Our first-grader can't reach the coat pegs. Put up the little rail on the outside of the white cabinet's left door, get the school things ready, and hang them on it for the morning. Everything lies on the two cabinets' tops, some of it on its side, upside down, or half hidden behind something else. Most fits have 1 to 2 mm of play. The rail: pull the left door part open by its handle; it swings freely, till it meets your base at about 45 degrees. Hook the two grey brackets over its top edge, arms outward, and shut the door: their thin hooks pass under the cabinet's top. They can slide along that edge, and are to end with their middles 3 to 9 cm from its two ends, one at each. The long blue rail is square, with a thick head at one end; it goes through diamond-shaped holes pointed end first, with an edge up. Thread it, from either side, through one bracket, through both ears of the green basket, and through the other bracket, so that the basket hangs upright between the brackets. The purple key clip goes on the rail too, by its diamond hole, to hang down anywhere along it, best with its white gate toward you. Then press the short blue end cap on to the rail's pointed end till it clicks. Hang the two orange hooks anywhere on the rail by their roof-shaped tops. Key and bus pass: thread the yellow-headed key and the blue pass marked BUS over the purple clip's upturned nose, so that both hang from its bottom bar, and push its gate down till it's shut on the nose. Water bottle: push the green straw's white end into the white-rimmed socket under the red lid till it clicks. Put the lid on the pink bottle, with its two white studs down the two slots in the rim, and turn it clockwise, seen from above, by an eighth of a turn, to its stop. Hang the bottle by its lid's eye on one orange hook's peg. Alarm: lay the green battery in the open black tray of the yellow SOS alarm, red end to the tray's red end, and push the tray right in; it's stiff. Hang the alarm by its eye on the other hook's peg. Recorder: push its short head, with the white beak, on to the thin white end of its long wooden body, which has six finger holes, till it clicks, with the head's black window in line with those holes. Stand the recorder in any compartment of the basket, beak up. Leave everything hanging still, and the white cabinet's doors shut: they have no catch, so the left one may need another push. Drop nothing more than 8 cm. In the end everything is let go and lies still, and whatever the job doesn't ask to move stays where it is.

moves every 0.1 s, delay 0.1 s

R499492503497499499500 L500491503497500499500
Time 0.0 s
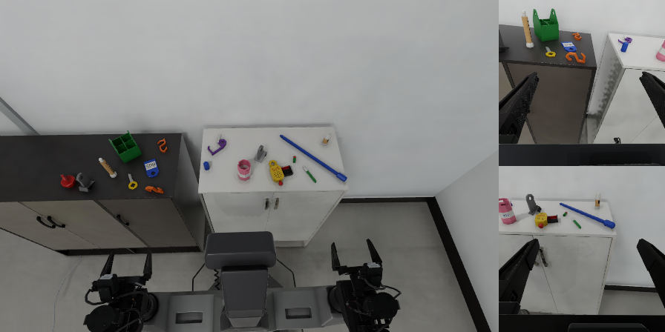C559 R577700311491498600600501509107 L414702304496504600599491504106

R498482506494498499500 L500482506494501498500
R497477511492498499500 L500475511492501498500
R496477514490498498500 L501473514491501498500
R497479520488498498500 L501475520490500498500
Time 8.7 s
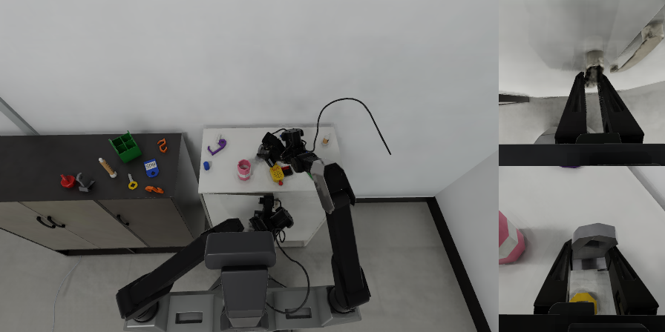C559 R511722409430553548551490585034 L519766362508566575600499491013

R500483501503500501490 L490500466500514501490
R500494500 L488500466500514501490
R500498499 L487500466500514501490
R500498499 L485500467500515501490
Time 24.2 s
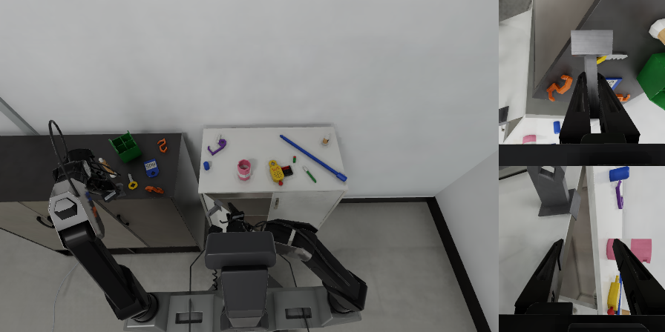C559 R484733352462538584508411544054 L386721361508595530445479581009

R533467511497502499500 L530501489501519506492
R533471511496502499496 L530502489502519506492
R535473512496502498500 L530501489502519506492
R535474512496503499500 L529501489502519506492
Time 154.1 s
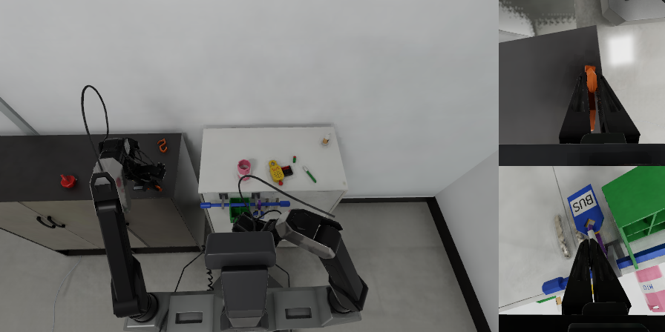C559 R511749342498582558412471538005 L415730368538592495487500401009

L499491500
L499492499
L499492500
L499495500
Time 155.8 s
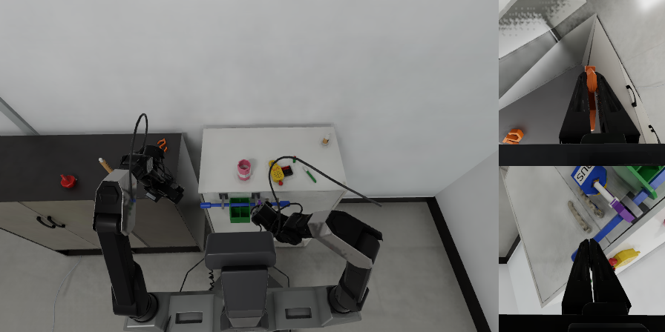C559 R524731343490584553444451566005 L429731360511599511440515422009

R522477511500514514500 L518505487510516508492
R522476511501514513500 L518505487511516507492
R522476512501515513500 L518505487511516507492
R521476512502514514500 L517504487511516507492
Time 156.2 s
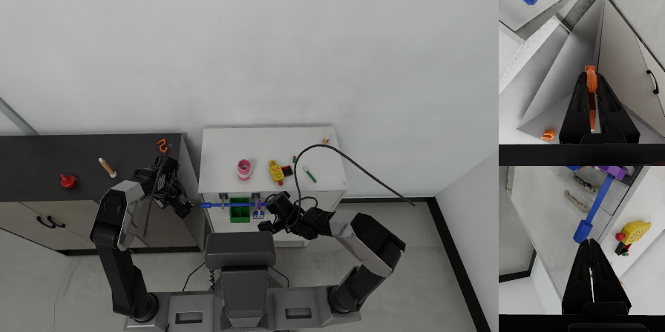C559 R532724346485583555466444576005 L436733356504597524423518439009

R514484509502509508500 L518505486511516507492
R506491505502504503500 L518505486511516506492
R501497502 L520506486512516506492
L520507486512515506492
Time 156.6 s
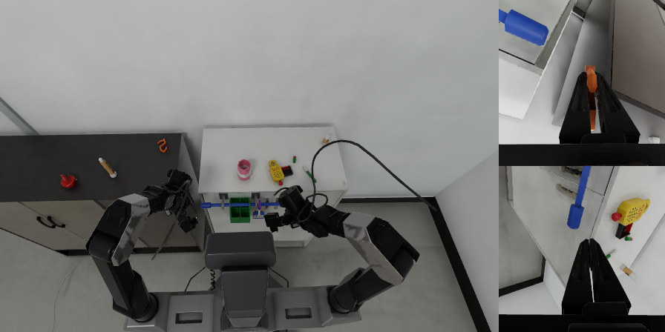C559 R534721348484581556473441577005 L442735352502593537411518457009

L522510485512516504492
L522512486513516503492
L522516488513513502492
L523520490512511501492
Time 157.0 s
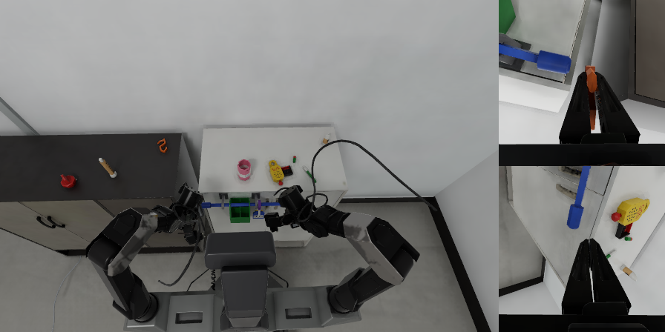C559 R534720348484581557473441576004 L453739349507583555404521482009

L522518493513509504492
L521515493515508508492
L523511494516507509492
L523510494516506510492
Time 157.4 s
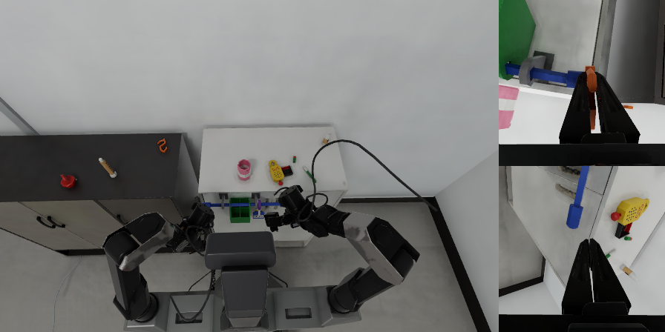C559 R534720348484581557474441577004 L460743348505572570401514493009

L522509495516504509492
L520509496514503507492
L515508496510502505492
L508507501506501504492
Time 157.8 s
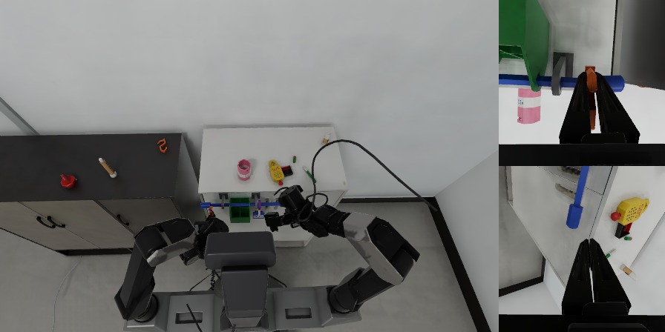C559 R534720348484581557474441577004 L467745348501557582400505498009

L504506505504500502492
L503506507503499501492
L502505507
L503504507503500501492
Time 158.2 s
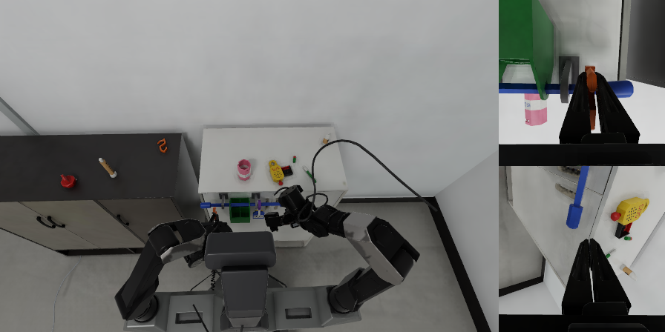C559 R534720348484581557474441577004 L469748350500554584400502499009

L503503508503499501492
L502504508503499501492
L501502506
L499501503
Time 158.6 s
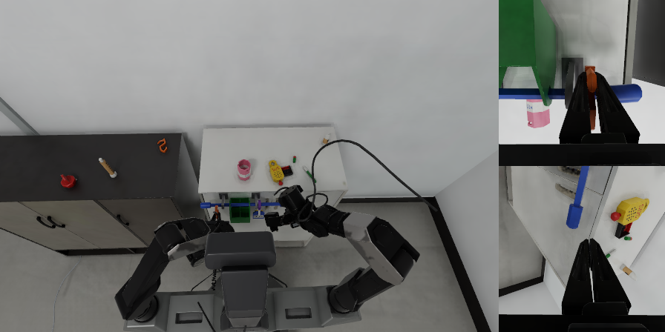C559 R534720348484581557474441577004 L470749352499551586400501498009

hold
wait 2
L499500505499499498492
L500501508498499496492
L500502510498500498492
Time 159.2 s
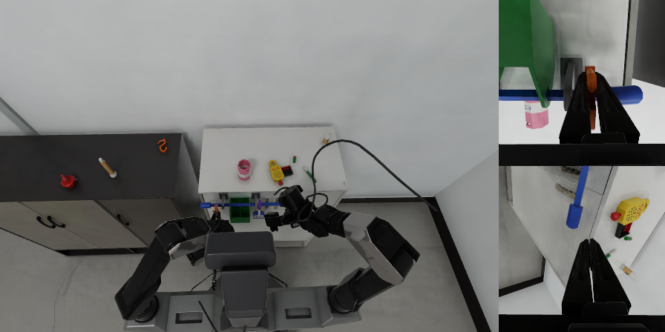C559 R534720348484581557474441577004 L470749353500552585400503498009

L500504510
L500505510
L500507509
L500507506
